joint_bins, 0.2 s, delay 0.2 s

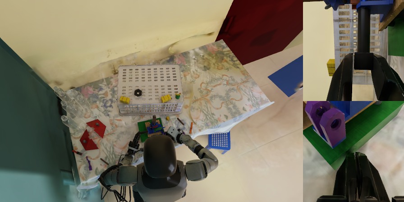R joints -28 -39 47 17 28 1 22, 260 -72 13, 45 66 -60, 81 -58 -3, 0. L joints -13 44 -61 9 46 22 53, 253 104 83, 91 -40 7, 9 2 -100, 20. Camera -43 47 1163, 43 -3 -90, -6 -100 0

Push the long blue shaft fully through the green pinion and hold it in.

130 129 128 123 128 132 122 0 127 129 128 133 127 122 133 0
